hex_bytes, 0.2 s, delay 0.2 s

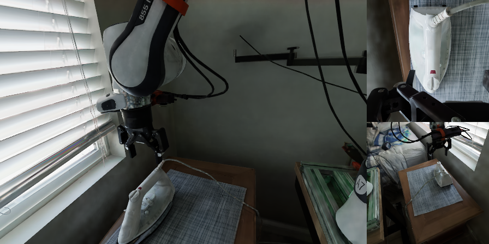R -125 288 446, 3 100 1, 90 -2 -44, 87. Camera 502, -2 37 93, 100 6 0

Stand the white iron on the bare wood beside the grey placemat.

80C7ED84780C8097E1000
